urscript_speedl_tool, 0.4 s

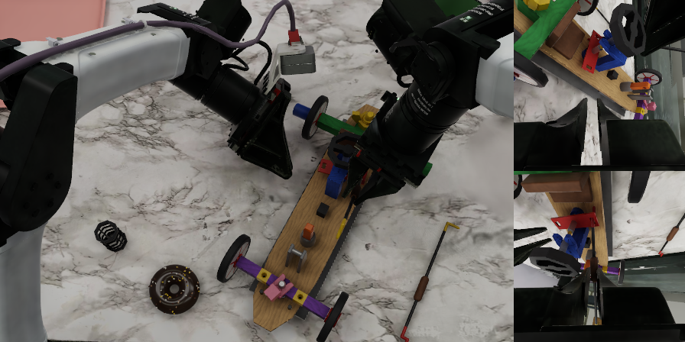R 94 574 232, -27 96 -5, 80 20 -56, 10. L 10 620 291, 80 45 -39, -1 -64 -77, 13. Camera 697, -5 91 41, 100 5 0

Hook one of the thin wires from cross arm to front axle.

speedl(in_tool([0.004, -0.003, -0.003, 0.00, -0.03, 0.00]), a=5) # right
rq_move(255) # right
speedl(in_tool([0.000, 0.000, 0.000, 0.00, 0.00, 0.00]), a=5) # left
rq_move(220) # left
